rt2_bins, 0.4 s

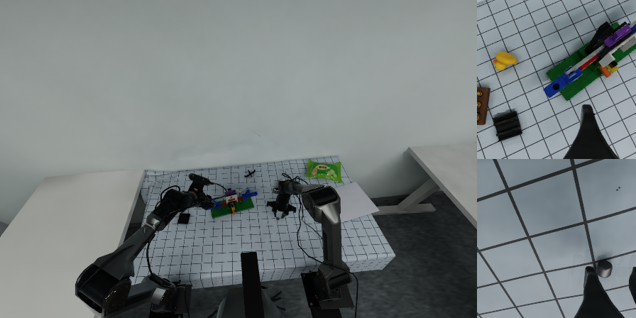R 318 -197 38, -15 5 -99, -32 -95 0, 28. L 303 148 271, 48 -25 -84, -45 -89 1, 39. Camera -113 7 984, 66 -1 -75, -5 -100 -3

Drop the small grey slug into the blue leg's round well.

0 126 128 119 128 127 126 181 128 128 128 128 128 128 155
